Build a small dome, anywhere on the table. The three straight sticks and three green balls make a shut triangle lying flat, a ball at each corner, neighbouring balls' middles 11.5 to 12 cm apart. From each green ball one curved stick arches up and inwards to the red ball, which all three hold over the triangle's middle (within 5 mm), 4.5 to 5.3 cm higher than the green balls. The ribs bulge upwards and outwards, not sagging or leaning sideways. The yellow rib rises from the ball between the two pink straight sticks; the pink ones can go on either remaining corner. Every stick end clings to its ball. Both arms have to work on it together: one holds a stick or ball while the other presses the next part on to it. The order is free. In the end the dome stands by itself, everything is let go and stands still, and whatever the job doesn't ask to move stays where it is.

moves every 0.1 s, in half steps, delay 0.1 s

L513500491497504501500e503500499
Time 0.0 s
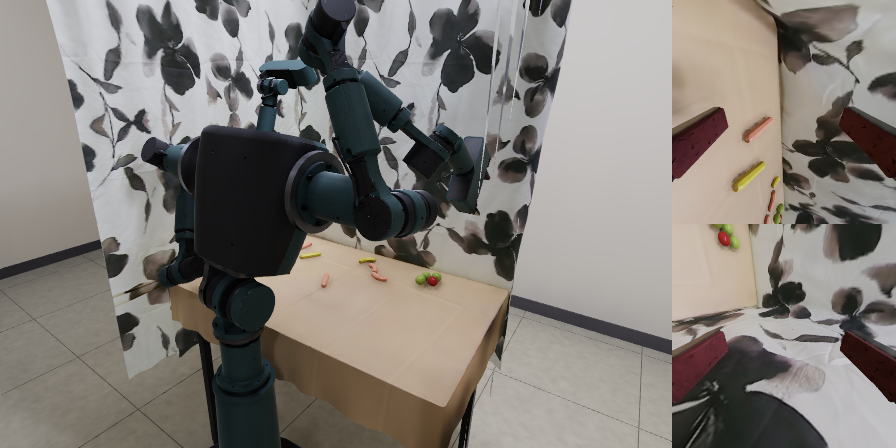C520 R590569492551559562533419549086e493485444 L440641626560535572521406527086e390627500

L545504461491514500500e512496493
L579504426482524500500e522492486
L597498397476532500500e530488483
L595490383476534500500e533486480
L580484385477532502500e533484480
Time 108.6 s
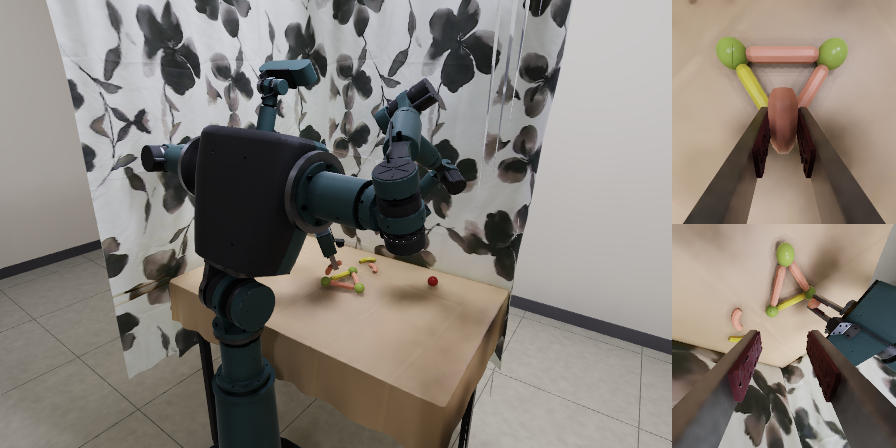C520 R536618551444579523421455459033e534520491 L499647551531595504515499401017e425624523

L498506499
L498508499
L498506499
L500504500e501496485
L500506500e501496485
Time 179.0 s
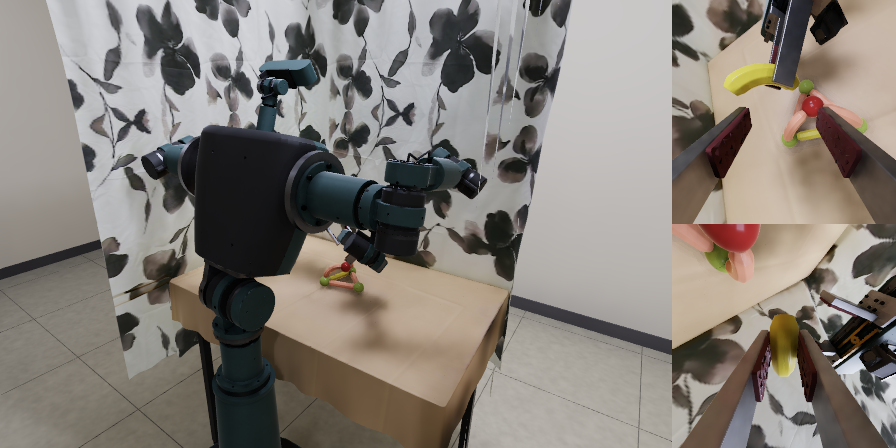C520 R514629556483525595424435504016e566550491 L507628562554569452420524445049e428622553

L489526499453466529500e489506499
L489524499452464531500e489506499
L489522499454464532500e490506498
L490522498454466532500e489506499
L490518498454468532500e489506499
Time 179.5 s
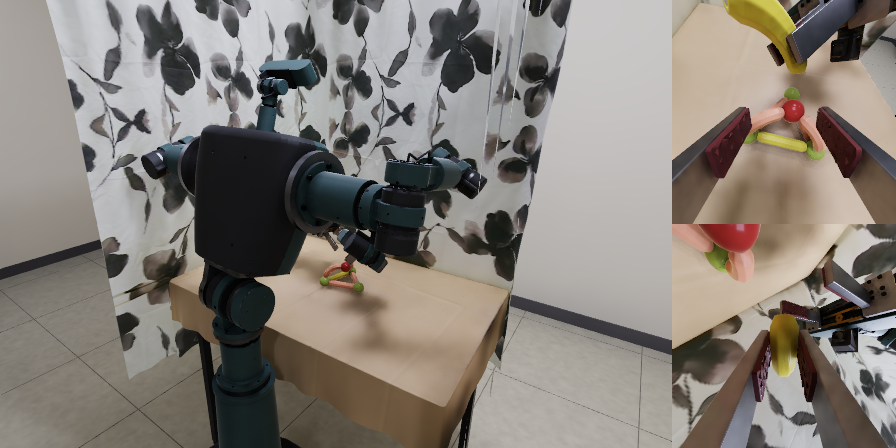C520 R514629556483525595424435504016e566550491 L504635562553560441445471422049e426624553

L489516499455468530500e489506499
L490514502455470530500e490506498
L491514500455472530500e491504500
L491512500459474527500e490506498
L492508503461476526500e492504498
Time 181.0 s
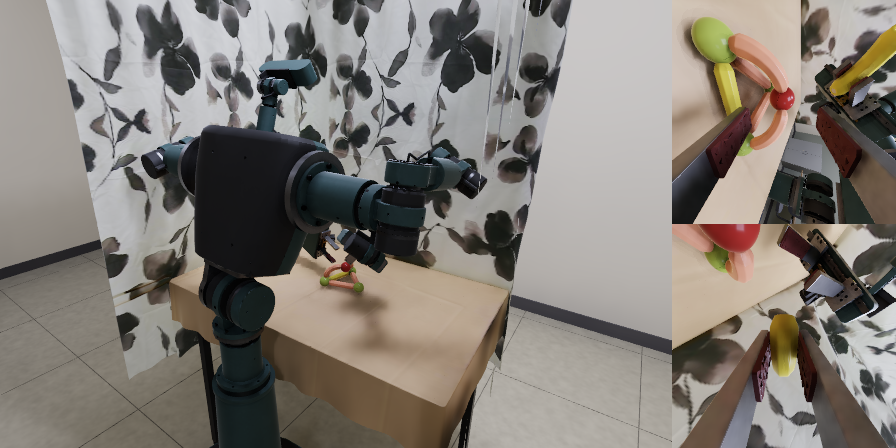C520 R514629556483525595424435504016e566550491 L499641563561534428521406473049e420627551

hold
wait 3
L520514476e505500485
L559536430e516498452
L564538420e518496447
L532518455e509496471
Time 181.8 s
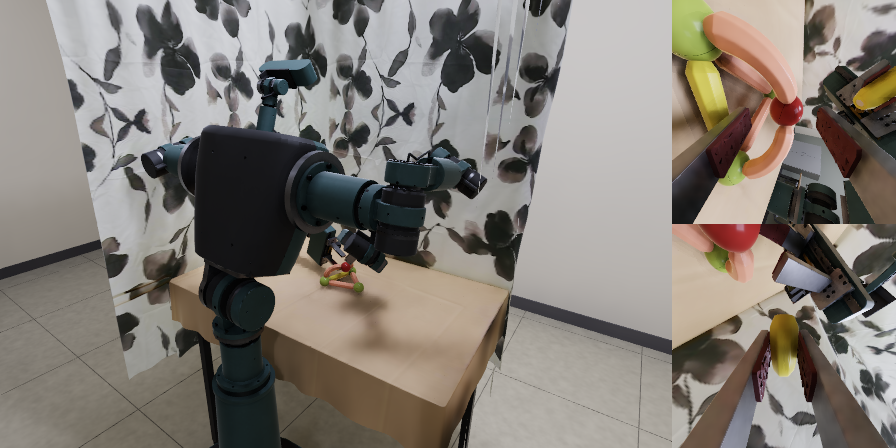C520 R514629556483525595424435504016e566550491 L508647552561534428521406474049e421627547

L505504489
hold
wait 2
L498500504500500500493
L497500505500500500493
L498500504500500500476
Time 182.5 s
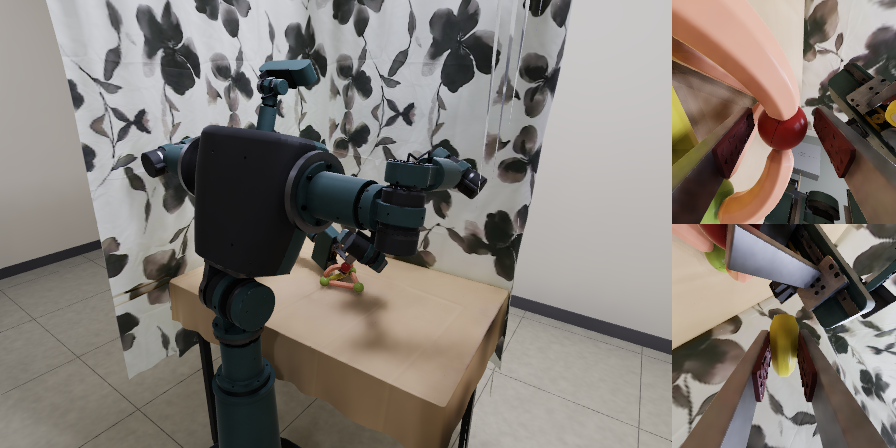C520 R514629556483525595424435504016e566550491 L509648552561534428522406474043e422626544

L500502500500500500478
L500500500500500500488
L500500500500500500488
L500500500500500500488
L497498501494500495490
L496494505489500490490
L495494506489500490490
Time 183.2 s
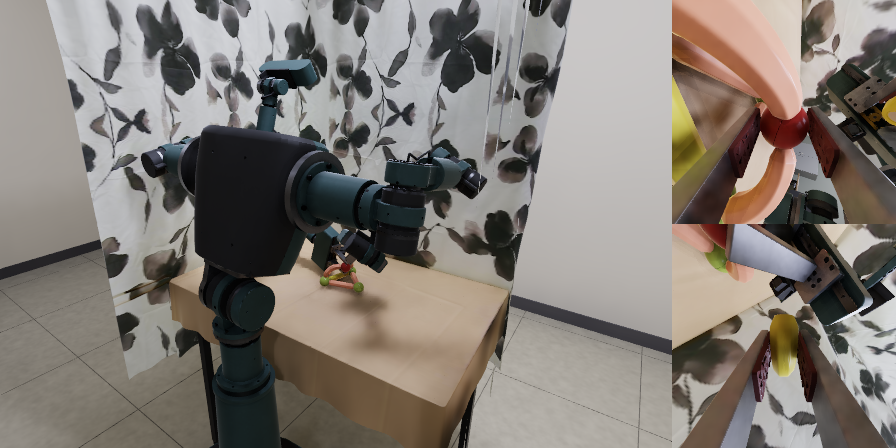C520 R514629556483525595424435504016e566550491 L508647552562529427518404478033e422627544

L496496505490500493490
L498496504492500494490
hold
hold
hold
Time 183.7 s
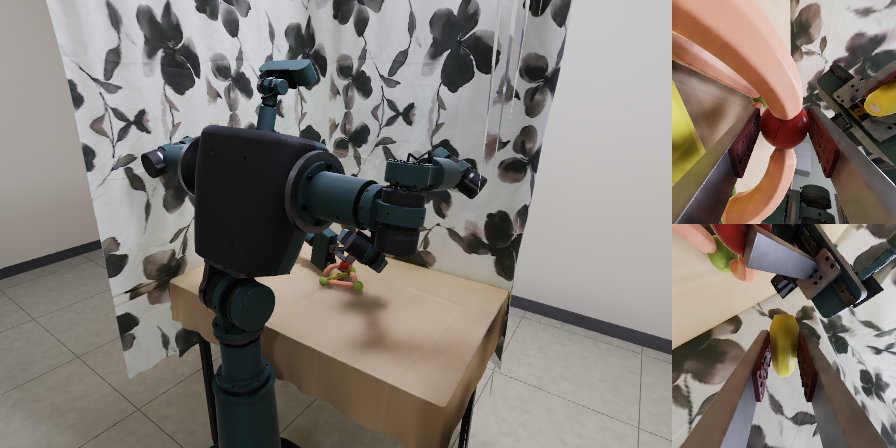C520 R514629556483525595424435504016e566550491 L508647553563522425514402484033e421627546

hold
hold
hold
R491494500502496496490e497496501
R466476497505486485490e489482504
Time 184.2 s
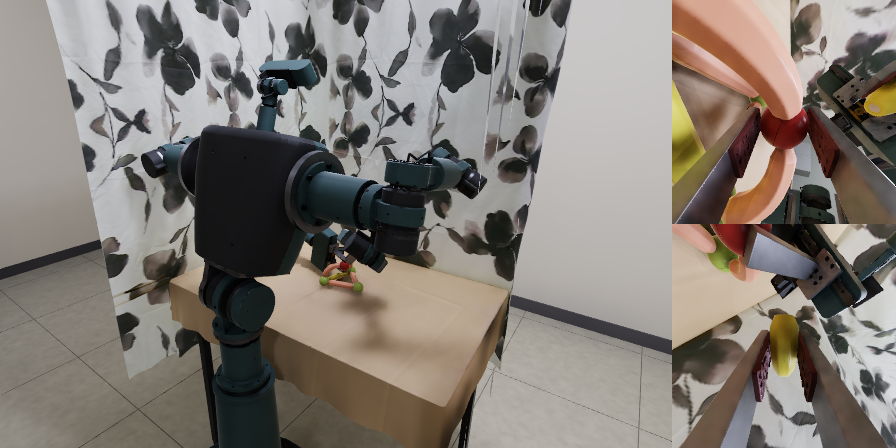C520 R513628556482525595423436503016e565548492 L508647553563522425514402484033e421627546

R436456490512472470490e479462508
R412442481517462459490e470448508
R397436470520456452490e464440507
R393438461524452449490e458434505
R402448454525454452490e457440502
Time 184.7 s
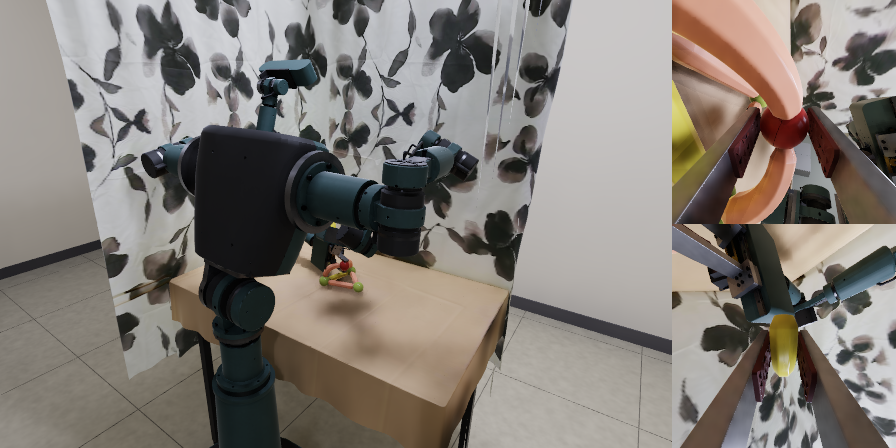C520 R490614550458522588411473465016e558538493 L508647553563522425514402484033e421627546

R415458449523460456490e459446498
R436470457520470467490e468460498
R462484473511482481490e480478500
R485494489503492493490e492490498
hold
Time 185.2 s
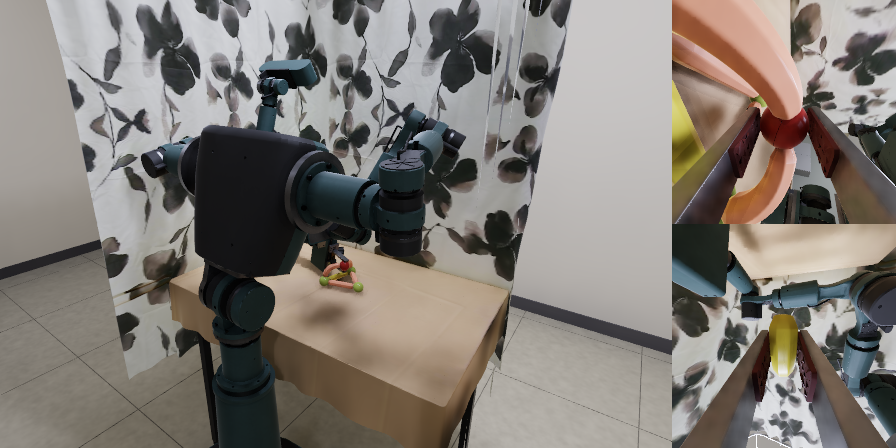C520 R476607541444523580419503442016e551528493 L508647553563522425514402484033e421627546

hold
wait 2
R498502499504498497490e497500501
R489504499508490488490e496498500
R478506496515478478490e492492498
R470510493523470469490e487488499
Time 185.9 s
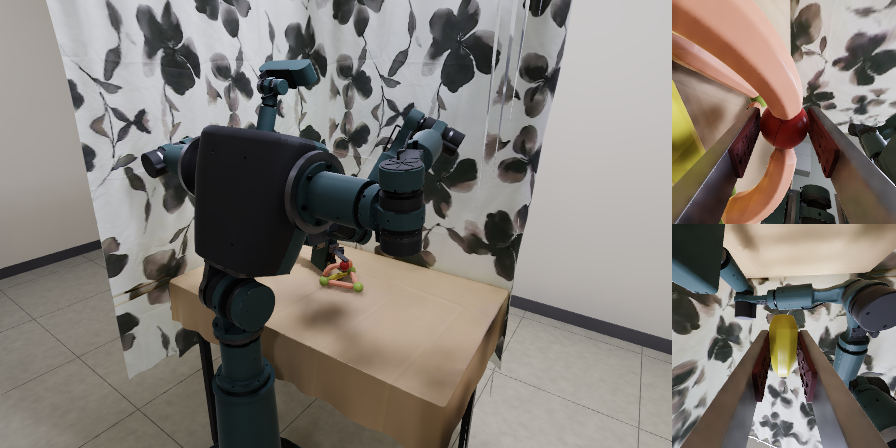C520 R473608540439523576425512435016e549527493 L508647553563522425514402484033e421627546

R468516489530462459490e483488499
R467526485536452451490e481482498
R474538481542446443490e477482498
R482548478548440436490e475480497
R497558474551436433490e475480497
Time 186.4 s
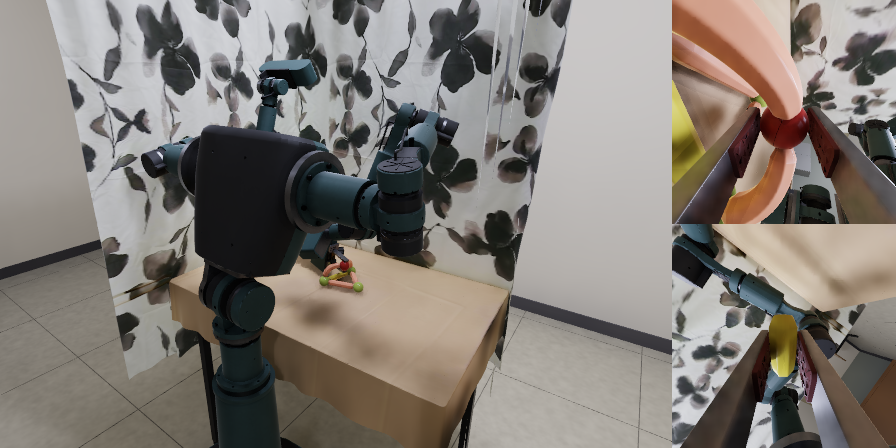C520 R465616535422535552479565427016e544522492 L508647553563522425514402484033e421627546

R518566480553434430490e473480496
R538572485554430426490e472478494
R561574493555426424490e472480494
R580572504553426423490e472482494
R595562518550428426490e472484494
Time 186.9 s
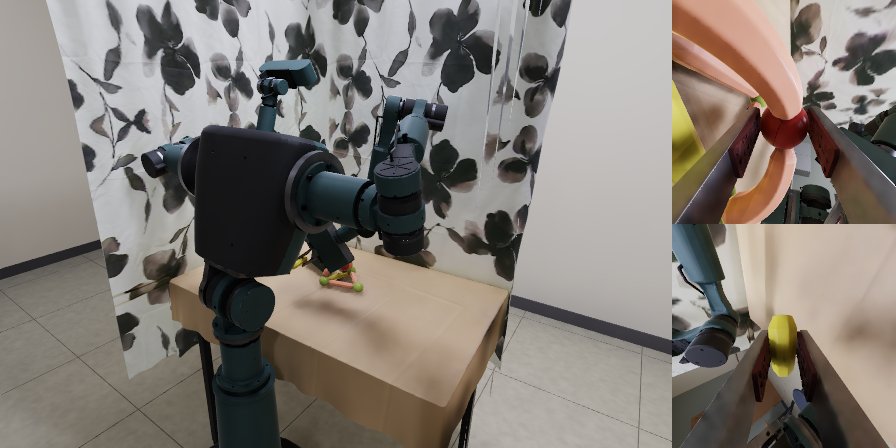C520 R478636532433569527568572485016e537517491 L508647553563522425514402484033e421627546

R604548529546430431490e472484494
R608534537540434433490e474486494
R602522541535440439490e478488494
R591510541528448449490e482490496
R575502537520460457490e485492495
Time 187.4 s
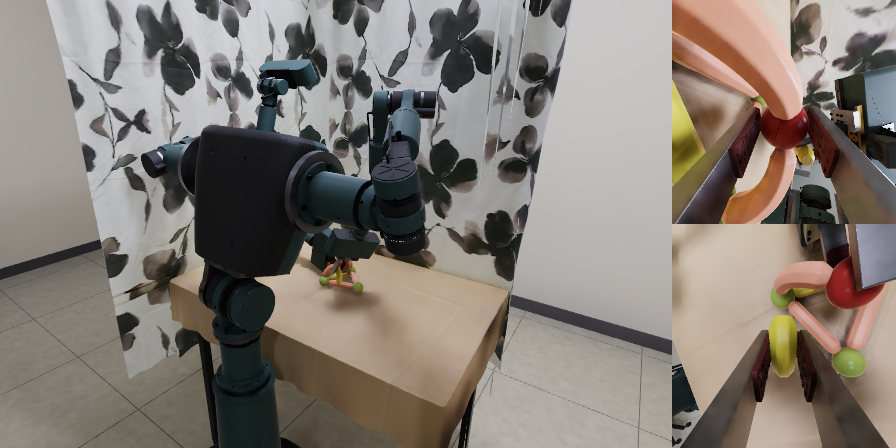C520 R505644541466591525584517552016e531514489 L508647553563522425514402484033e421627546

R554496530514472469490e488494497
R532496517508484482490e495496497
R511498505503494495490e498498499
hold
hold
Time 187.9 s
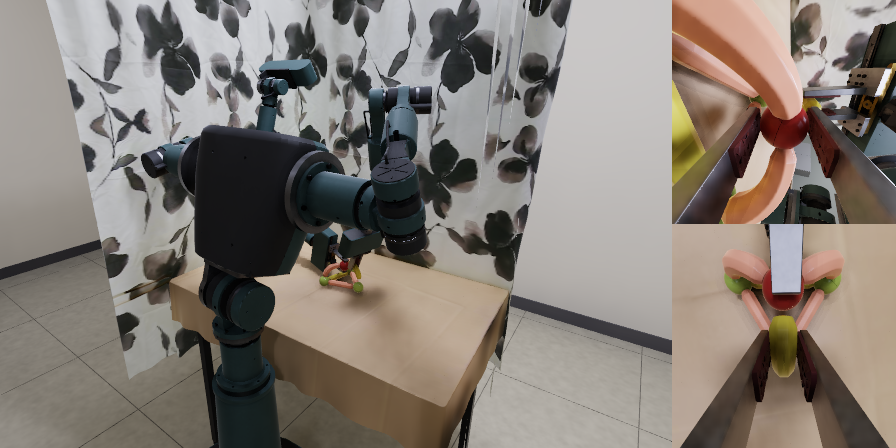C520 R513644545477593528577500564016e529513489 L508647553563522425514402484033e421627546

hold
hold
R499504502e501504503
R496512505e502510505
R494514504e501512507
R496508500e500506504
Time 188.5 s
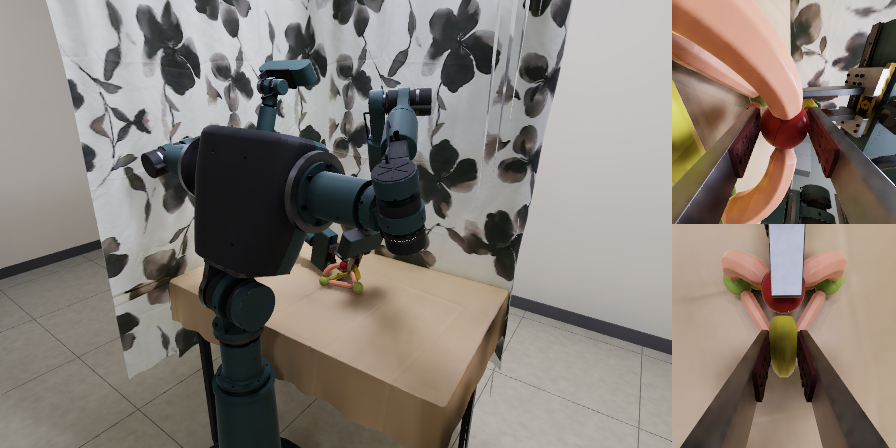C520 R513645546477593528577500564016e529514489 L508647553563522425514402484033e421627546

hold
hold
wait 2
R500504500
R499506497
R499506497
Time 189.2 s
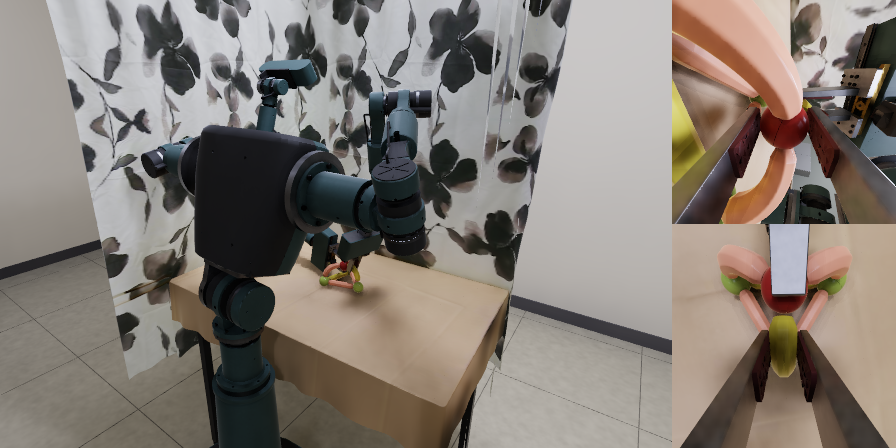C520 R512646546477593528577500564016e530515490 L508647553563522425514402484033e421627546

R501506498
R501506498
R500504500
R500504500
R500506500
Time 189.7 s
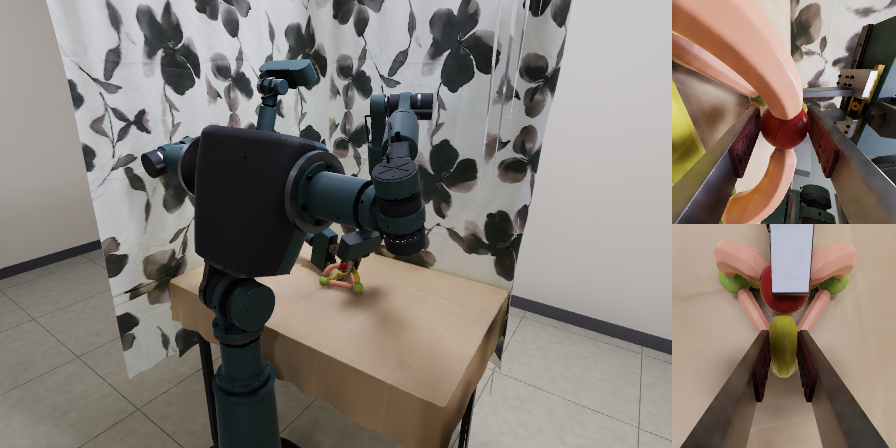C520 R512648546477593528577500564016e530516490 L507647553563522425514402483033e421627546

R500506500
R498504499
hold
hold
hold
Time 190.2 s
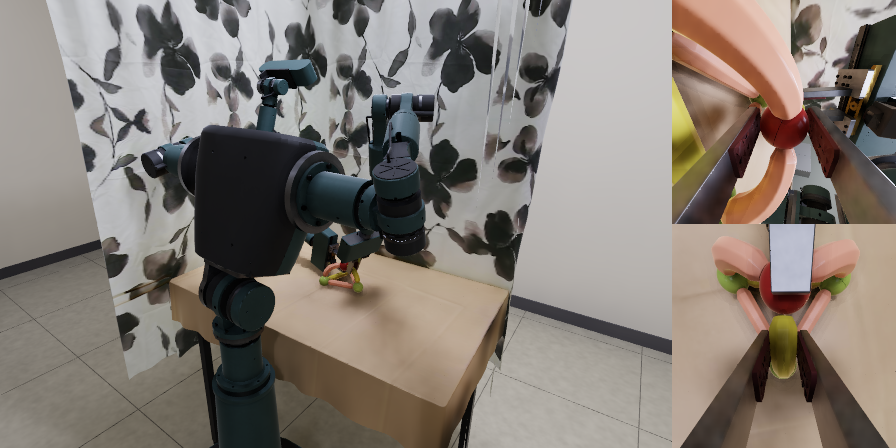C520 R512648546477593528576500564016e531516491 L508647553563522426514402483033e421627546

R500496500
R500492500
R500494500
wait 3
R500502500497504496490 L497498501496500498490
R501502503494508493490 L496498503494500495490
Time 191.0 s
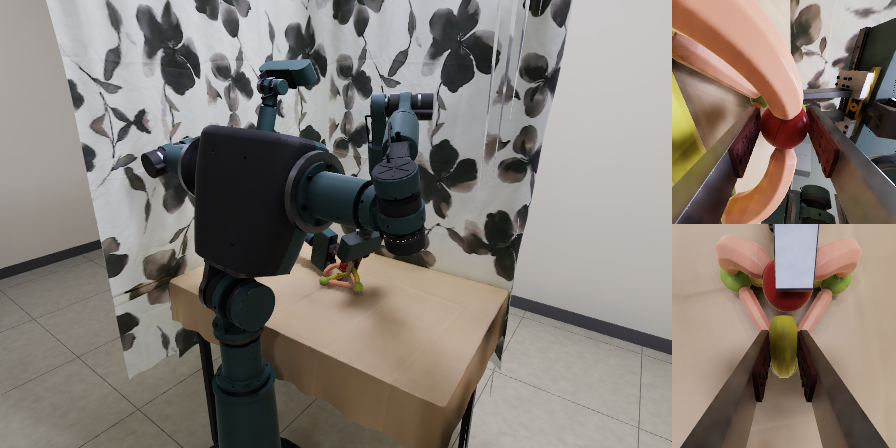C520 R512648546478594527578500563016e528516490 L507646553563521425514402485033e421627546

R500502504493508492490 L496496503492500494490
R499502502495504496490
hold
hold
hold
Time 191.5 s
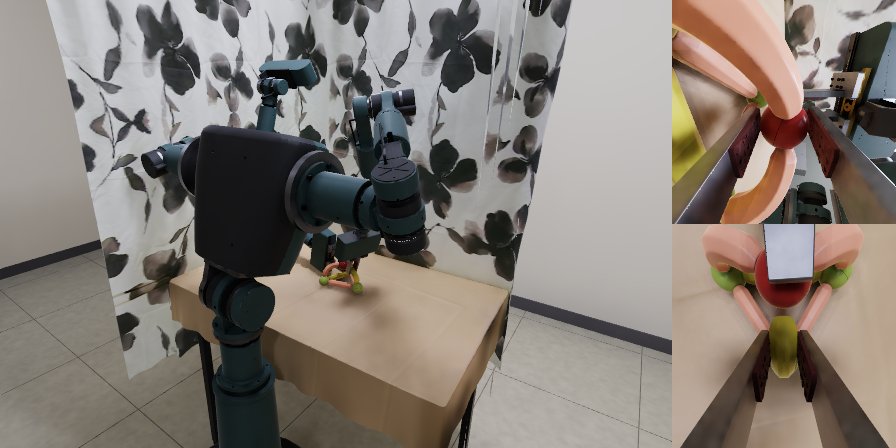C520 R512648546482595525580500559016e521517490 L507646553564516425511401488033e421627547

hold
R500500500 L501502498504500502490
R498500499502498501490 L502504496507500503490
L502504496505500504490
L502502496503500504490
R499500502498500499490 L502502496
R496500503 L502502496504500502490
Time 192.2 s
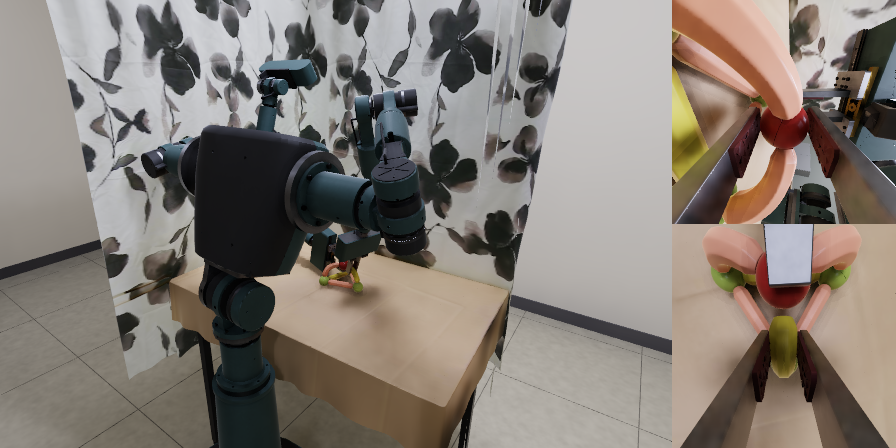C520 R512648546482595525580499560016e521517490 L507646553563521425513402484033e421627546

R496502505 L504500497
R497500505 L504500495
R498500504 L502500496
hold
hold
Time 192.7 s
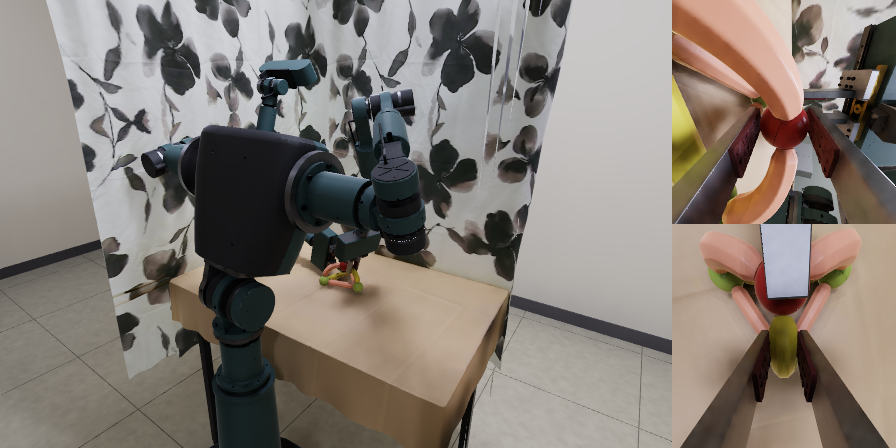C520 R512648547483595525579499561016e520517490 L508647553563523426514403482033e421627546

R501500498498500499490 L499502502501500503490
R502500496
R504498497 L498500504
R504498497 L496500503
L499502502
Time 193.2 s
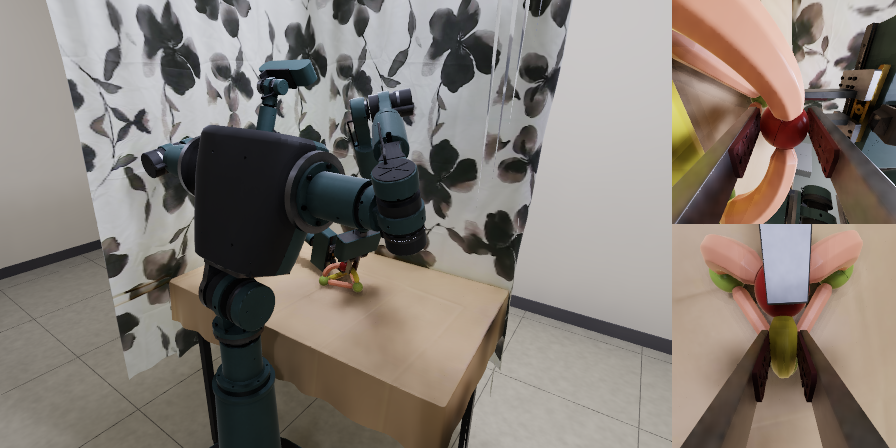C520 R512648547482595524580499561016e519517490 L507647553563523426515403482033e421627546

L499502502
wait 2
R500500500498500499514 L500500500502500501514
hold
R500500500500500500496 L500500500500500500495
R498500499500500500487 L500500500500500500487
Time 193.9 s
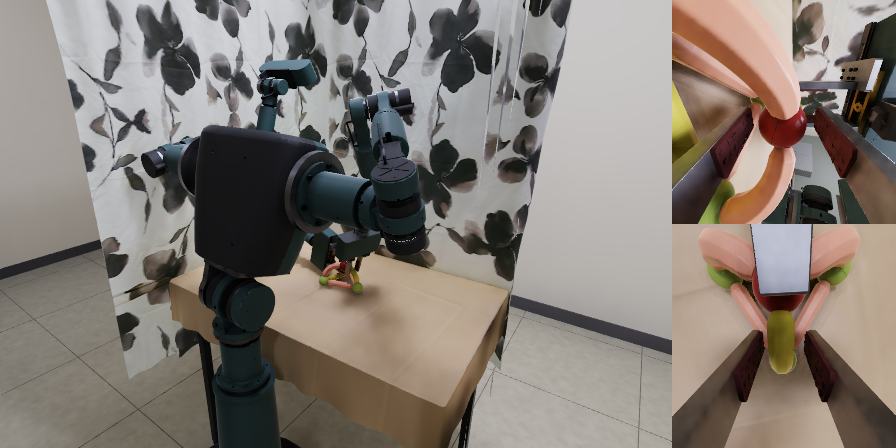C520 R512648546483596523580500560021e519517490 L507647553563524426515403482037e421627546

hold
hold
hold
hold
R500500500500500500516 L500500500500500500513
R500502500500500500516 L500500500500500500513
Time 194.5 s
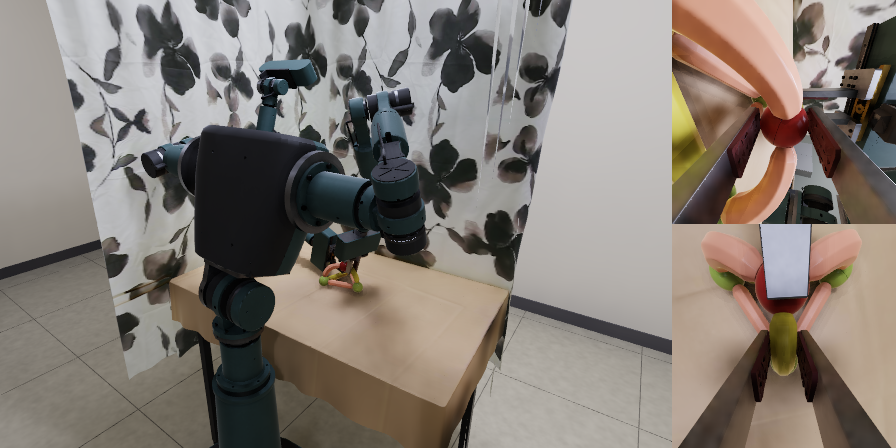C520 R512648546483596523580499561028e518517490 L507647553563524426515403482042e421627546

R500500500500500500506
hold
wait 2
R503490499 L491498509
R504478495 L485494517
R504484497 L490496511
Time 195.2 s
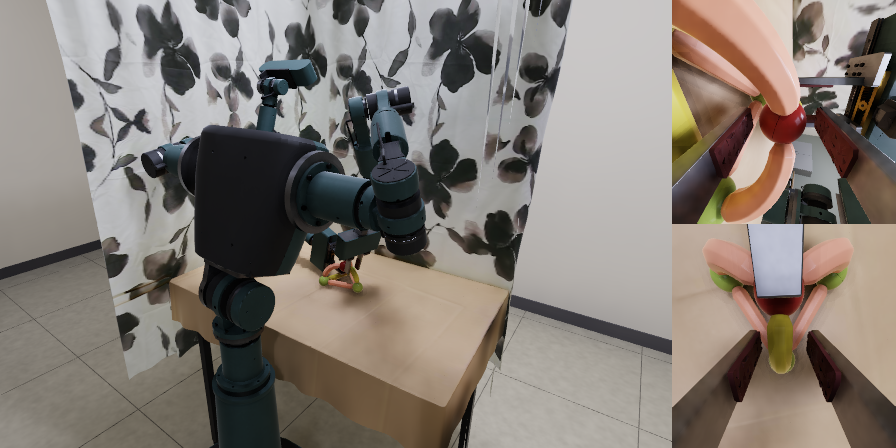C520 R512646546483596524579499561033e518516489 L506646554562524426515403482047e421627546

R504488497 L490496511
R502484496 L485492517
R504480497 L484490521
R504480497 L484490521
R504480495 L484490521
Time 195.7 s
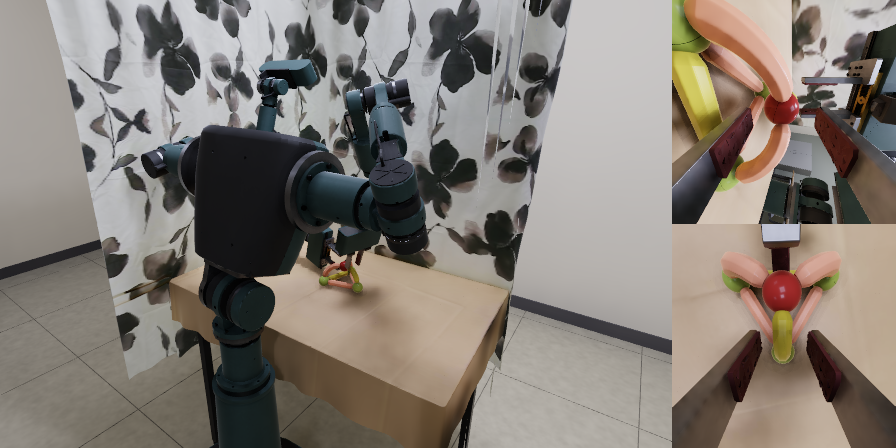C520 R513641545483596524579499561033e517512487 L502644558562524426515403482047e420627549

R503482495 L484490519
R502484496 L487490518
R503484499 L488492516
R503490499 L493494510
R502462496 L489460515
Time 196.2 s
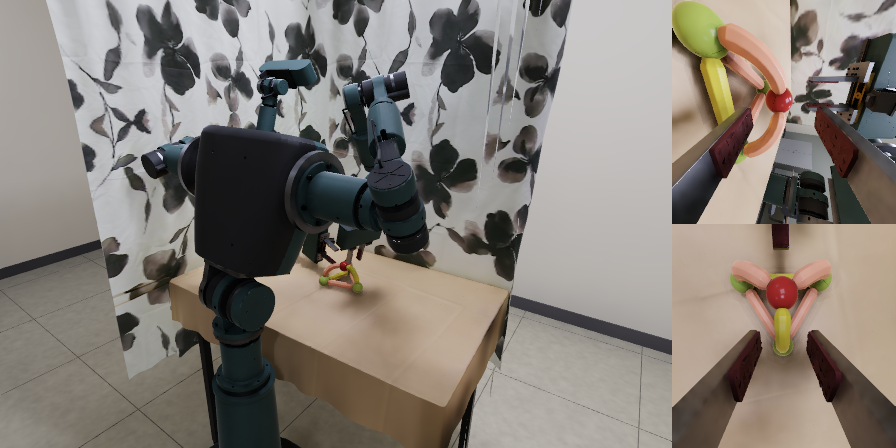C520 R514637545483596524579499561033e515508484 L499642563562524426515403482047e419627552

R503430495 L481426522
R504454497 L490452513
R502488501 L498488504
hold
hold
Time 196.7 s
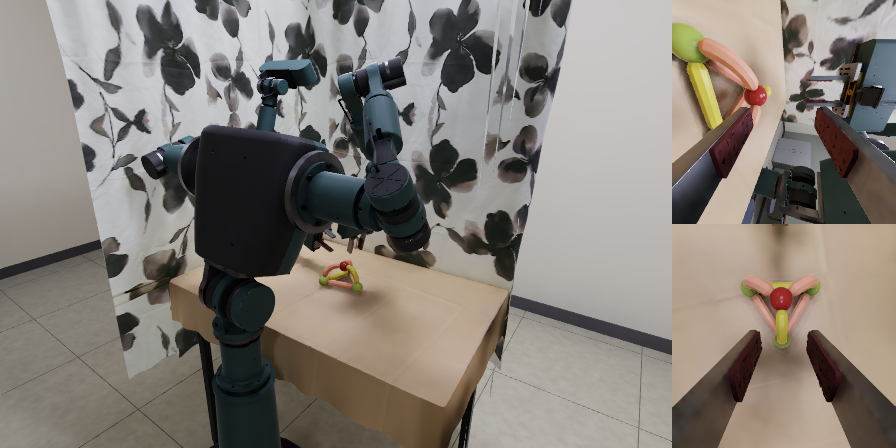C520 R514628544483596524580499561033e513504481 L497632566563524426515403482047e420626554

hold
hold
hold
hold
hold
